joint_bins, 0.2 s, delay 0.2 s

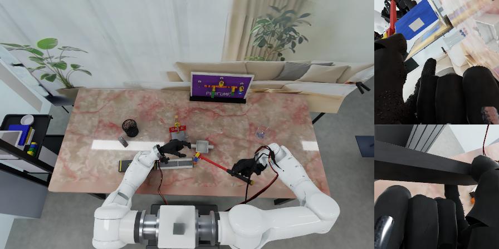R joints -35 -10 5 -93 46 20 55, 272 -262 165, -28 96 4, 2 -4 100, 24, tips 2 -135 190, 10 -162 183, -26 -133 97, -14 -131 88, 7 -125 77. L joints 74 -72 -58 -62 0 -50 -24, 396 -22 129, -47 -87 -10, 88 -48 0, 41, tips -52 125 194, -40 162 189, -41 124 94, -31 125 85, -12 122 85. Camera -35 -34 1326, 45 1 -89, 2 -100 0

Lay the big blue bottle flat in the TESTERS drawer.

128 128 128 128 128 128 128 0 128 128 128 128 128 128 128 128 128 128 128 128 128 128 128 125 120 133 134 130 126 126 124 128 128 128 128 128 128 128 128 128 128 128 128 128 128 128
